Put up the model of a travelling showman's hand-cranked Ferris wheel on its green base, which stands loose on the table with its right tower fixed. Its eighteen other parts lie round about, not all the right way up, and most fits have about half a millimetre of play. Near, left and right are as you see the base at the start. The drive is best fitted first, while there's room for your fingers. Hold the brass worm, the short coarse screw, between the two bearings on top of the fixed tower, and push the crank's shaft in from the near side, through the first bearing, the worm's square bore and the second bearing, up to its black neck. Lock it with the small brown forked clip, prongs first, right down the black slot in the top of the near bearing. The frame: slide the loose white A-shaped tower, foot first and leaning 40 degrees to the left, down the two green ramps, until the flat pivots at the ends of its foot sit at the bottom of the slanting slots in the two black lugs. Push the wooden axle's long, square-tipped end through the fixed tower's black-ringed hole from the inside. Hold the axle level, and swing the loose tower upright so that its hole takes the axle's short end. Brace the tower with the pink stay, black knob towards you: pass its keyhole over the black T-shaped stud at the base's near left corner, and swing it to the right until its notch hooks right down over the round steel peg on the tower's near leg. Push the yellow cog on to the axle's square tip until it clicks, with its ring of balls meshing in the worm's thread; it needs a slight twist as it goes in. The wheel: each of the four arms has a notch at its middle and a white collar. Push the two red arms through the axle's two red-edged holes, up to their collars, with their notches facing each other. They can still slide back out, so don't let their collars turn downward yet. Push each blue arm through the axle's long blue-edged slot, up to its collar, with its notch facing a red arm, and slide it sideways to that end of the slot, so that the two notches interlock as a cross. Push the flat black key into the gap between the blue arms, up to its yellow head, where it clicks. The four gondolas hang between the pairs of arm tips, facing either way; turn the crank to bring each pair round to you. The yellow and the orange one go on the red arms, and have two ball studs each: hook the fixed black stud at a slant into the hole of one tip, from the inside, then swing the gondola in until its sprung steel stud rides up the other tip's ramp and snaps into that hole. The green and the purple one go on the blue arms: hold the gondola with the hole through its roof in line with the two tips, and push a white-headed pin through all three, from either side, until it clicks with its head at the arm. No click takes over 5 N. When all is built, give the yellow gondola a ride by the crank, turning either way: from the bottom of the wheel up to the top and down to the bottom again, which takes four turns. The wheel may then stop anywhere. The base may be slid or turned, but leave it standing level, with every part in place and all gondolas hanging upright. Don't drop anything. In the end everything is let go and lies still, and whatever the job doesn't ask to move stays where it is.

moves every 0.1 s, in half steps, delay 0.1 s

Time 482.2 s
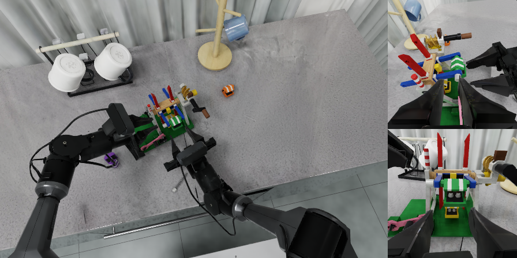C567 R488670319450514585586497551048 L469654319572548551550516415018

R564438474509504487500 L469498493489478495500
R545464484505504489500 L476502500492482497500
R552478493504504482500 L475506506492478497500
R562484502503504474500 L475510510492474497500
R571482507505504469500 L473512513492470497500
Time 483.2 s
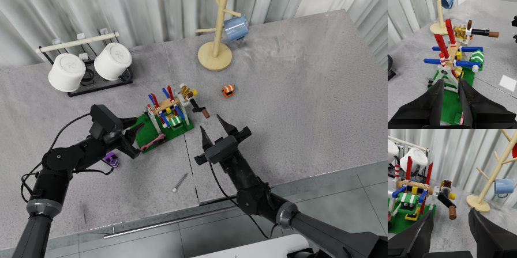C567 R510655322456512589583469546048 L459654320554551567575505435018

R501534508495500494500 L473542529490456499500
R503530506496500496500 L473542529490458501500
R503528506496502496500 L474534525494466503500
R505526506494502497500 L478534522494474503500
R504522504 L480536520494478505500
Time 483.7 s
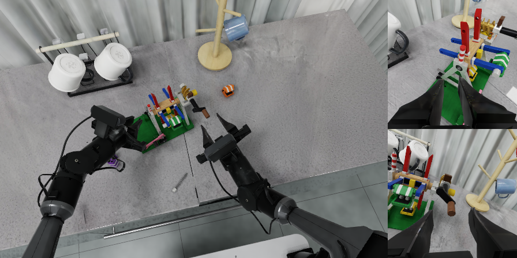C567 R510658323455514588581466547048 L456659324538554575590499456018

R504514502 L480538520495482507500
R504508502 L480536518497484508500
R502504502 L480532518497484508500
L480530518499484508500
L480530520499484508500
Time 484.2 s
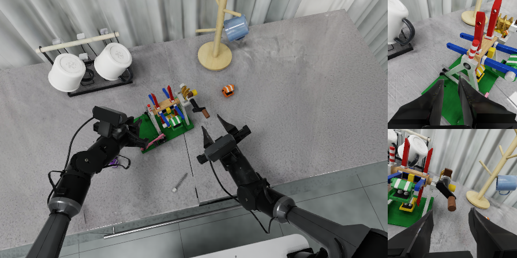C567 R510660324456516588581466547048 L455663325531557576594495465018

L480522518501488510500
L481518514501492510500
L483510512503496512500
L483508512503496512500
L483508512503496512500
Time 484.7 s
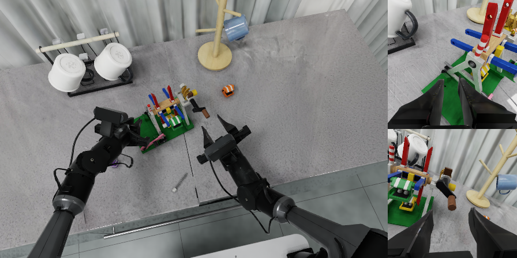C567 R511660324456516588582466547048 L455665326528558576595494469018

L485508511505496512500
L487504511505498510500
L493502507503498506500
L494502505
L498500502
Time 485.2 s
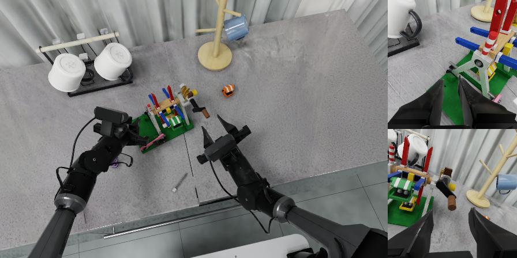C567 R511660324456516588582466547048 L453667327525558577596498471018

hold
L500496502
L500496500
L500496500
L500496500
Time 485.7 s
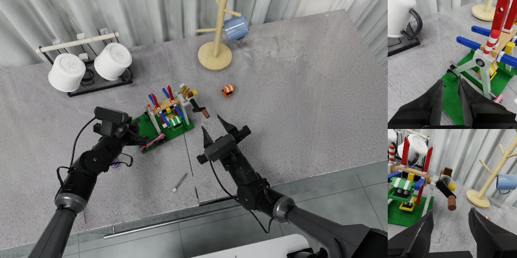C567 R511660324456516588582466547048 L453667327524559577596499471018

hold
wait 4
R497500508500500502480
R494502519500502502480
R490502525502502502490
R490500523
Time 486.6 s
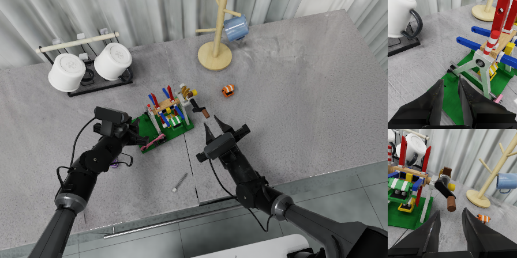C567 R510661326457517589582467546029 L453667327524559577596499471018

R492498521
R493494513
R493494511
R493494513
R491494515
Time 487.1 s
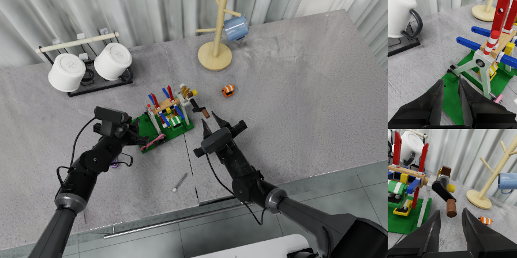C567 R509662329457517589583467546029 L453667327524559577596499471018

R491494513
R495494507
R496494502
R498494500
R498492500
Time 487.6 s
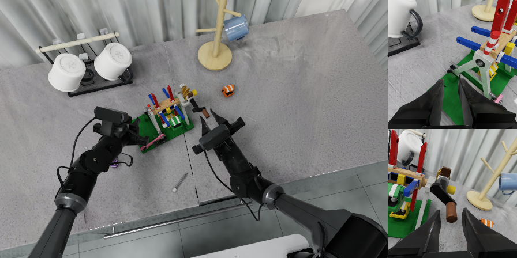C567 R508662331457516589583467546029 L453667327524559577596499471018

R498492500
R500492500
R500492500
R500494498
R500496498
R500496500
R500496500
R500496498
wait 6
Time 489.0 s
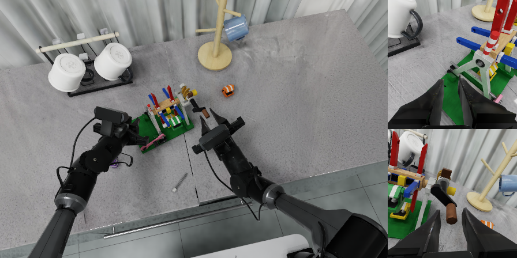C567 R507662331457516589582467546029 L453667327524558577596499471018

hold
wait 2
R500500500500500500472
R500500500500500500472
R500500500500500500487
R500500500500500500488
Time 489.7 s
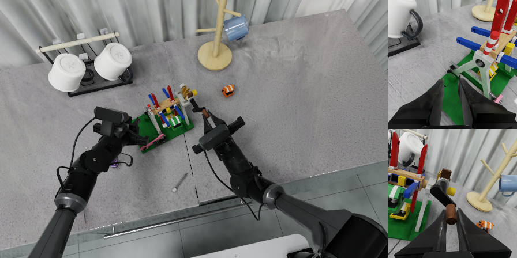C567 R507662331457516589582467546013 L453667327524558577596499471018

R500500500500500500488
R500500500500500500488
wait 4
R493516495498498498490
R485532489
R472528483
R462522478
R460500478
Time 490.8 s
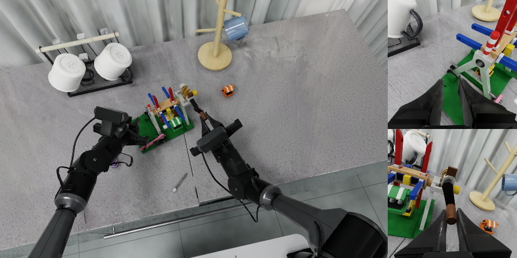C567 R505664330456516588582467547013 L453667327524558577596499471018

R462482480502500500490
R475468486
R485456491502502500490
R500452500
R511452505502502500490
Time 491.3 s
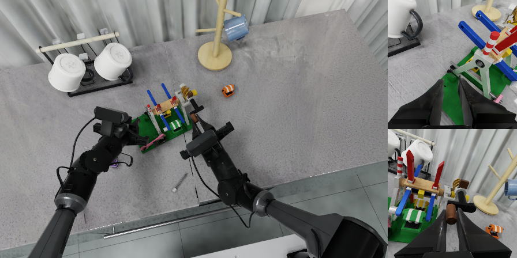C567 R499659327457515589583467546013 L453667327524558577596499471018

R523462514
R532468519
R541484524500500500490
R543500526
R538522520500500498490
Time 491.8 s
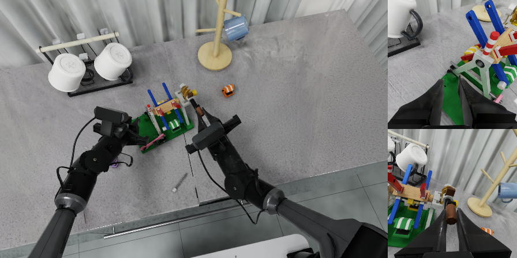C567 R504654329457516589583467546013 L453667327524558577596499471018

R532536517
R517546510498500498490
R509558505
R494558497498500498490
R479556488
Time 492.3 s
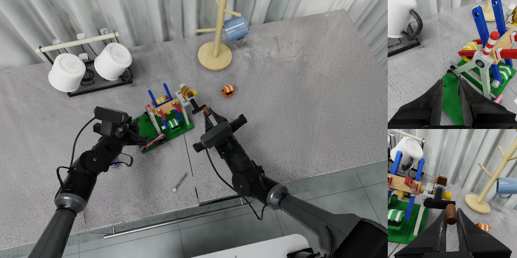C567 R508659331457516589583468546013 L453667327524558577596499471018

R466540481
R458524478500498498490
R460500478
R462484480502498500490
R475470486502500500490
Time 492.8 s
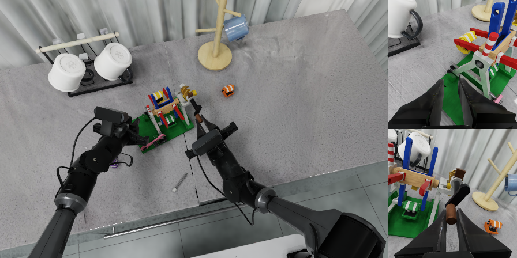C567 R502663328456516589582468546013 L453667327524558577596499471018

R483458492
R496458498502502500490
R504460504
R511474507
R513482507500498498490
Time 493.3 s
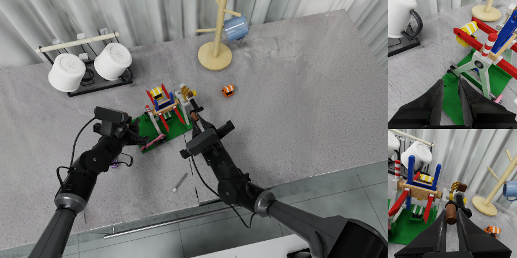C567 R500657327457515589583468546013 L453667327524558577596499471018

R511488507
R509490505
R506494503
R504494504
R504496504
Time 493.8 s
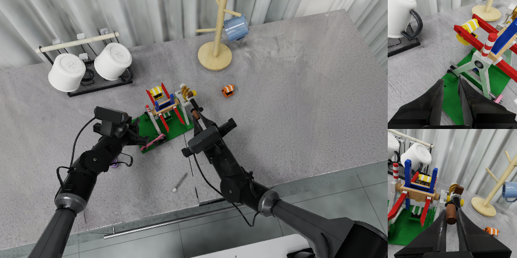C567 R501656327456516588582468547013 L453667327524558577596499471018

R504496504
R504496504
R504496504
R502498502
hold
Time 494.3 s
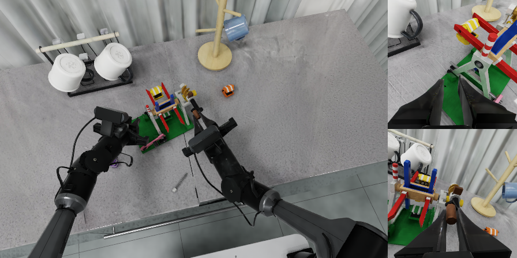C567 R501655327456516588582467547013 L453667327524558577596499471018

hold
hold
R500500502500502500515 L482488480500496500500
R500500502500502500515 L464474459502490500500
R500498502500500500512 L452468442500486500500
L460482456498488500500
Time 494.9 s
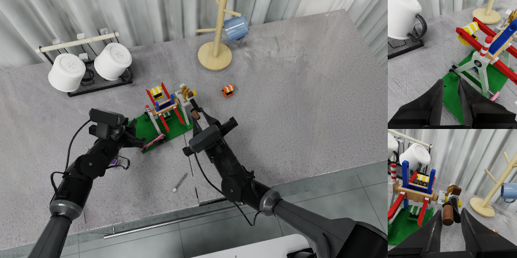C567 R501655328457516589582467546026 L450662324522557579596499473018

R502500484 L459488454498488500500
R509498469 L455490446496486500500
R514500456 L446488439496482500500
R511506465 L458494456496486500500
R519516470494500499500 L456496456498484498500
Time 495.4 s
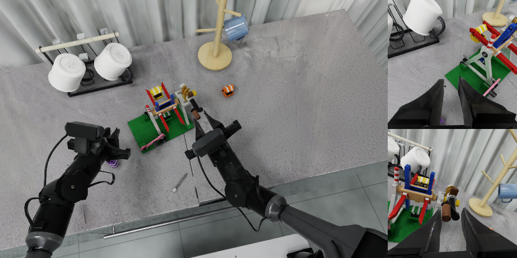C567 R503653324456514589583468546027 L441655313515557581598500482018

R528522473490500499500 L449496451496484498500
R536528472488500499500 L440494444496480500500
R526528479490498499500 L454500458496484500500
R536544495484498502500 L452504458498484500500
R547556507480498504500 L445506455498482500500
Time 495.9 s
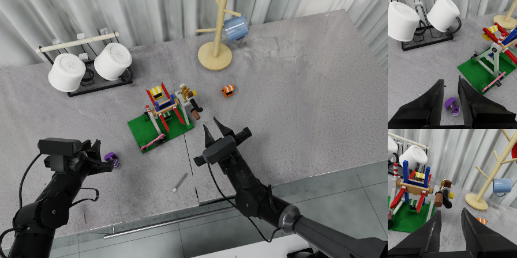C567 R510653320458516589584470545027 L432650302507556582600500492018

R557566513476498504500 L437504448498480500500
R541556506480498502500 L450508465496484498500
R534556517478498502500 L448510465496484498500
R535560531476498504500 L442514459496482498500
R542566544475500506500 L433514450496478498500
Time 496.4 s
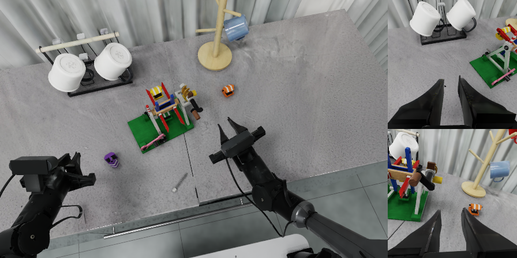C567 R521659324458523588586478547027 L422646291498555583600500503018

R529562533478498504500 L448516465496484498500
R522560540478500504500 L449520467496484498500
R519558552478500504500 L440522464496482498500
R524560566476502506500 L431524456496480496500
R519552548480502506500 L447524471496484496500
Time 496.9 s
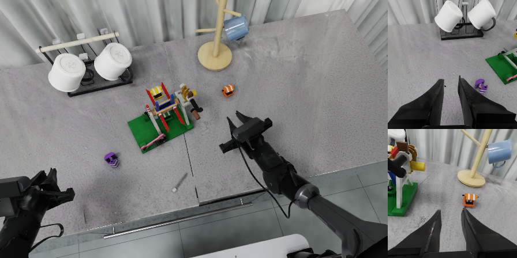C567 R528667333457531585586486549027 L411644280487555583599500516018

R513548553480504506500 L469526491496492496500
R512548563479504508500 L484528506495496494500
R513550571479504508500 L489530509495498494500
R511544551482504506500 L491528511495498494500
R508538541484504506500 L491528511493498495500
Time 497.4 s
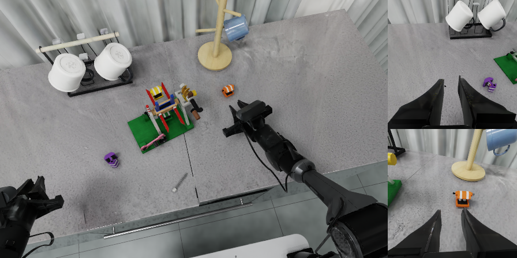C567 R530674346456538582586492550027 L407643277483554582598501520018

R506532540486506505500 L491528511493498495500
R506528540487506507500 L491526511495498494500
R507526533486506505500 L493520509495498494500
R506524525488506505500 L495510507
R506522522490506505500 L496502504
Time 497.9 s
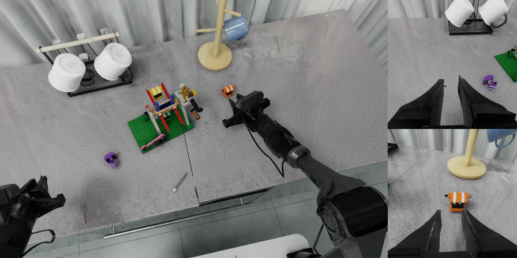C567 R531678354456541580587496550027 L406647277484557581598499520018

R508520517490506505500 L496498502
R508518517490506505500 L496496500
R508516517490506505500
R508516517490506505500
R507514511490508505500
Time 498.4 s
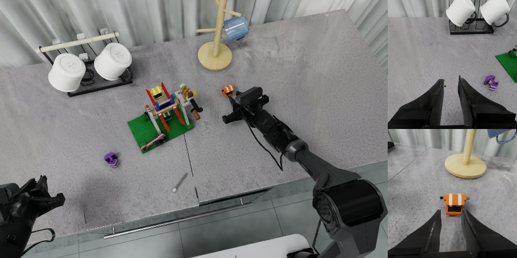C567 R531680358456542579587497550027 L406647278484557581598499520018

R509510505492508505500
R508510501492506505500
R506508501492506505500
R506508501494506505500
R506508501494508505500
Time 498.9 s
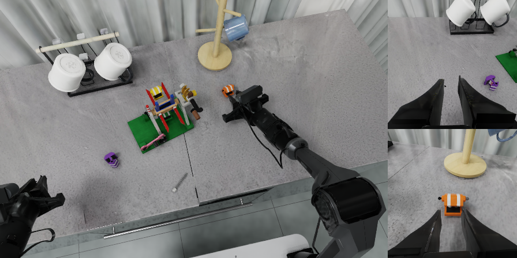C567 R531681359456543578587498550027 L406647278484557581598499521018

R506506501494506505500
R504506500496504502500
R500504500
hold
hold
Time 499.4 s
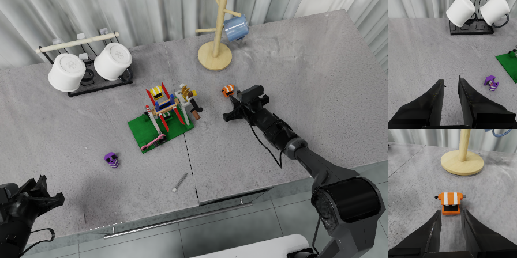C567 R532682359457544579588501547027 L406647278484557581598499521018

hold
hold
R495508507500500500518
R491518513500500500518
R490522517502500500509
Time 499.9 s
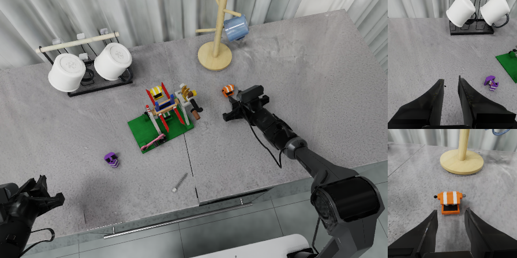C567 R532683359458545579588502547040 L406647278484557581598499521018

R488520517
R487512515
R489500511
R489496511
R487494511506498501500
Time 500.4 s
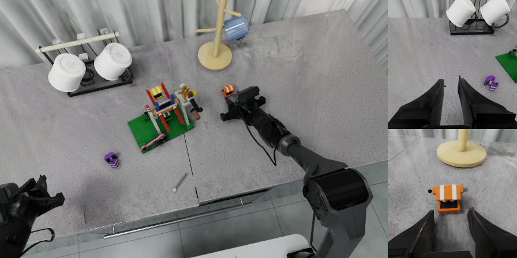C567 R531689362459546578589502546045 L406647278484557581598499521018

R487496513506498501500
R487498513506498501500
R489496509
R490496505
R492496501
